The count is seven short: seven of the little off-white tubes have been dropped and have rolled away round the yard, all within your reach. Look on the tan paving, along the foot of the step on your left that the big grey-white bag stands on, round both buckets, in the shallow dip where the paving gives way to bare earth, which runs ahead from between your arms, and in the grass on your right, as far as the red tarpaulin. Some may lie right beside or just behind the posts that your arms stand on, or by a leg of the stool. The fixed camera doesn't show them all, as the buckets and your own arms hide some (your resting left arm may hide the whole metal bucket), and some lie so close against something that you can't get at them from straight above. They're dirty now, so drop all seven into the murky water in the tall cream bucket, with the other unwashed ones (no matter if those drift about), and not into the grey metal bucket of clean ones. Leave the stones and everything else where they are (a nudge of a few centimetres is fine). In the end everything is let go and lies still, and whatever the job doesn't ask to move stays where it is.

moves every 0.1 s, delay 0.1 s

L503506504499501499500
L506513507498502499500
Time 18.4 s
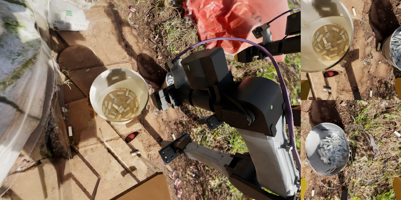C569 R636594344480590540589499546093 L537592289479589541587498549093

L510524514496504498500
L513531519495504498500
L513533522496504499500
L512534524496503499500
L510534524497502500500
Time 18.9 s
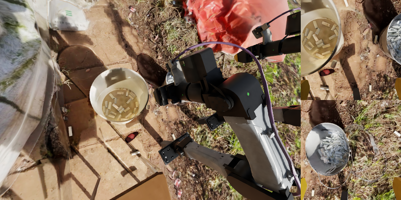C569 R636594344480590540589499546093 L544603294487592536591497541093

L510534525497502501500
L510534524498502502500
L510534525499501502500
L510535525500501502500
L510535525500501503500
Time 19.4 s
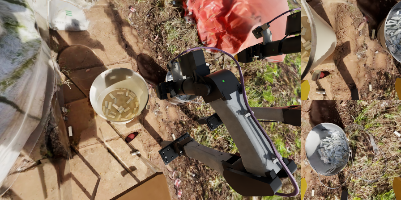C569 R636594344480590540589499546093 L550618302490595530594499534093

L510535524501501504500
L510535524502501504500
L509536524503501504490
L508537524504501504490
L505539523506501504488
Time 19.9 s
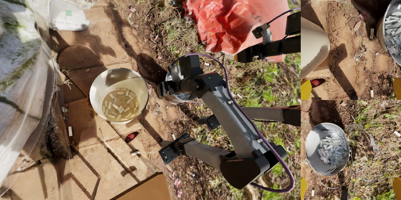C569 R636594344480590540589499546093 L556634308490595529596502528087

L503539522507501504493
L500539521509501504490
L499539522510502504493
L497539521511502505490
L495538521512502506494
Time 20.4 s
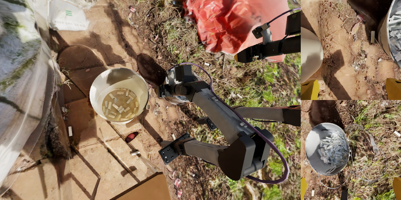C569 R636594344480590540589499546093 L559652312489594532597503525070

L493538519513503506491
L492537518514503506493
L491536516515504505490
L490535516516505503493
L490533515518506500490
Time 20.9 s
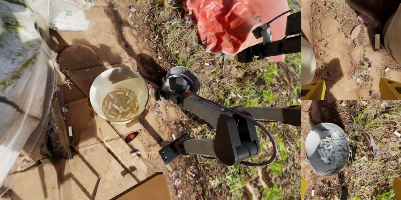C569 R636594344480590540589499546093 L558671313487591540597504523056

L491532516519508498493
L498531516520511496490
L504529517520513494494
L511527518521515492492
L515525519521516491495
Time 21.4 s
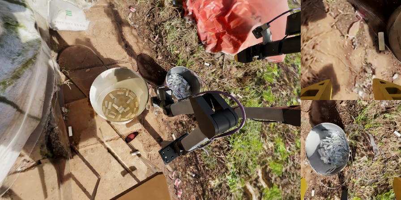C569 R636594344480590540589499546093 L557691311495587550598495518041

L520523519522517489500
L523522519523518488500
L525520520523518488500
L525518523524517488500
L521511526523515491500
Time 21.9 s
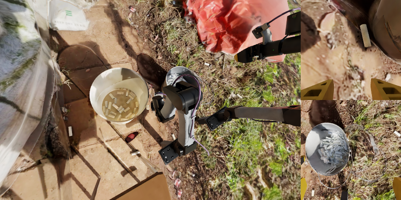C569 R636594344480590540589499546093 L565708311518578560597476502038

L517506524520512494500
L513501520516509496500
L511500517512507497500
L511502513509506498500
L512505511506505498500
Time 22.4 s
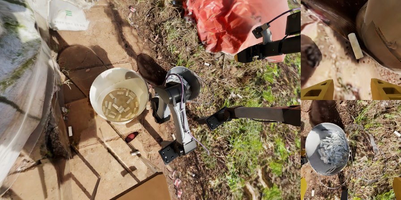C569 R636594344480590540589499546093 L569714316528566569595471489038

L513507510504504498500
L512507509503503497500
L510505507503502497500
L508505506502501497500
L507505505502501498500
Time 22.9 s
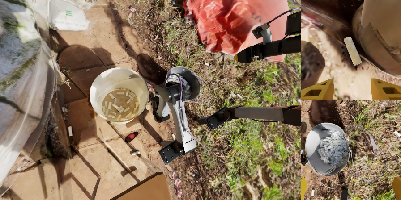C569 R636594344480590540589499546093 L571717319530564570595471485038

L507505506
L506504505
L506505504
L506506505
L505506504
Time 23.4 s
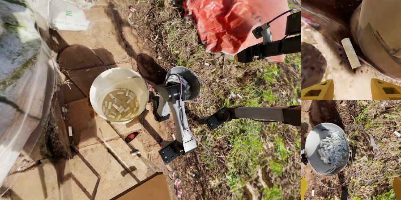C569 R636594344480590540589499546093 L573719321532564570594471484038

L504504503
L502501502
L502500501
L502500501
L502500501
L502500501
L502500501
L502500501
L502501501
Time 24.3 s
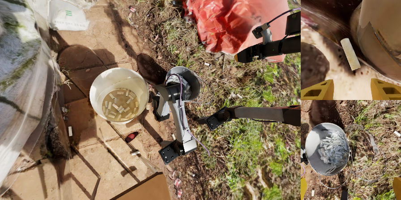C569 R636594344480590540589499546093 L573720322532563571594471484038

L502501500
L502500501
L502500501
L502500501
L503501502
L504502504
L506505507500500499500
L507507508
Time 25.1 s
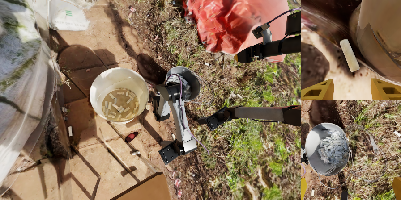C569 R636594344480590540589499546093 L574720323532563571594470484038

L507509508
L506511507498499499500
L505512507
L505513506
L505514503497499499500
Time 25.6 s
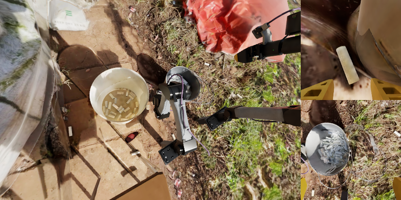C569 R636594344480590540589499546093 L576723327532562572594471483038

L505515502497499499500
L505514501497499499500
L505514501497499499500
L505514501497500499500
L506515502497500499500
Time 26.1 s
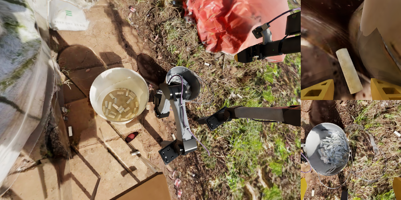C569 R636594344480590540589499546093 L577726329531562572594471484037

L508518500496500498500
L511520496495501497500
L512522490492501496500
L514525485490501496500
L514525483489502495500
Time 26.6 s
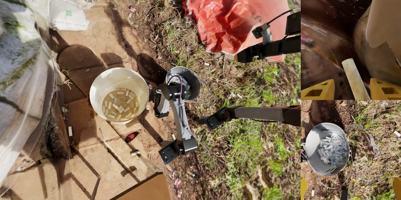C569 R636594344480590540589499546093 L576726332528558576595474484036

L514527481488502495500
L514524484488502495500
L513522486489502495500
L513521487489502495491
L513520488489502495491
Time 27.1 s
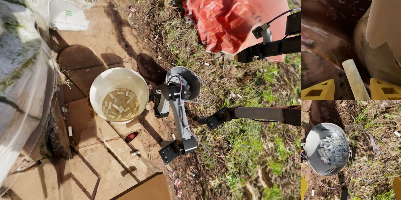C569 R636594344480590540589499546093 L576726333528557577595475484034

L513520486489502496487
L511519483489501496492
L510518483489501496500
L507517484490501496500
L507517484490501496500
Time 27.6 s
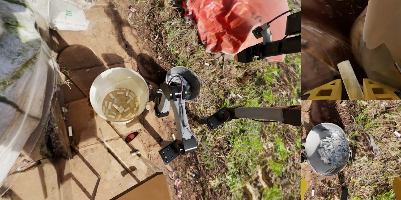C569 R636594344480590540589499546093 L577727333530558576595474483020

L507517484490501496500
L507517484490501496489
L507517484490501496489
L505516485491500497493
L504516485491500498500
L504516485491500498500
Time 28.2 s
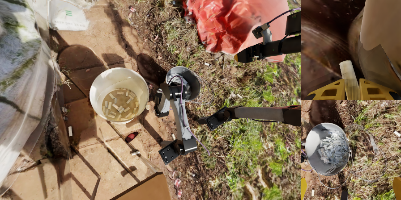C569 R636594344480590540589499546093 L578727334531558576594472482012

L503516485491500499500
L499505482491500499488
L495493479491500499490
L484475473490498500492
L474459469490497502500
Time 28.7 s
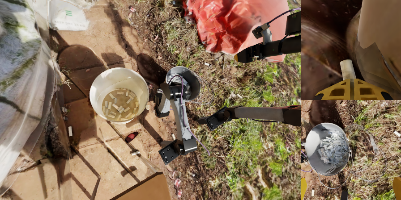C569 R636594344480590540589499546093 L579726330532560573594469484000

L463440483494495506500
L500500500500500500500
L500500500500500500500
L506513491
L498490492
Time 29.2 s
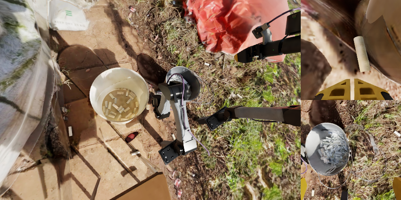C569 R636594344480590540589499546093 L575725319531571564594466493000

L490481513506498502500
L489480519508499503500
L488480520508499503500
L491481523511501503516
L493482526513502503516
L496483528516504504534
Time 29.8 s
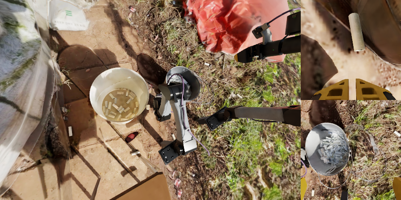C569 R636594344480590540589499546093 L577726315532573560593464495009

L499484530519506504523
L500485525517506503512
L503487521516507503500
L504486521517508503500
L504486523518508504500
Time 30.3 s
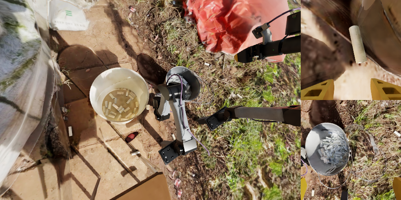C569 R636594344480590540589499546093 L576726320533568565593465490037

L503486519516507504500
L504487517515507504500
L504488517515507504500
L504489517514507504500
L502489514512505504500
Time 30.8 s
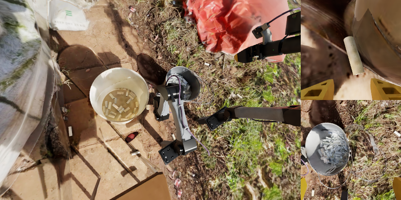C569 R636594344480590540589499546093 L578726323535562570593467482037

L501489511509504503500
L500489510508504503500
L500489510508504503500
L500489509508504503500
L501489508508503503500
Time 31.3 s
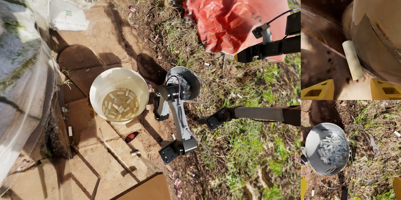C569 R636594344480590540589499546093 L578726324536560572593468480037

L501489508507503503500
L500489508507503503500
L500489508507503503500
L500489508507503503500
L500489508507503503500
L500489508507503503500
L500489509507503502500
L500490508507503502500
L500491507505502501500
L499493506504501501500
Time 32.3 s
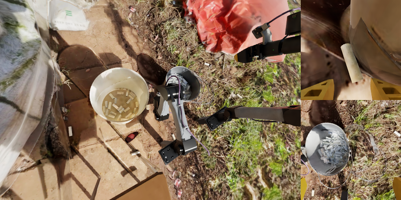C569 R636594344480590540589499546093 L578725325536558573593471477037

L499494505504501501500
L499494505504501501500
L499494505503501501500
L499494505
L499495504
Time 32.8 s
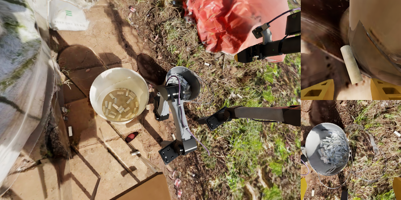C569 R636594344480590540589499546093 L579724325537558573593471476037

L499495504
L499495504
L499495504
L499495504
L499495504
L499495504
L499495504
L499495504
L499496504
L498496504
L500497506502499500500
L501499507503499500500
L503501508503499499500
L504504509503499499500
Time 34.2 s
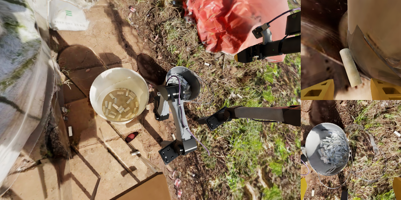C569 R636594344480590540589499546093 L579723327537556574593473474037

L505510505
L506512504
L506511505
L506510506
L506510506
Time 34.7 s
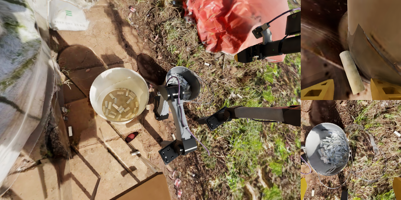C569 R636594344480590540589499546093 L580726328537555575593474474037

L507511506499498498500
L507513503497498497500
L508516501495498497500
L506516502494498498500
L503516502494499498500
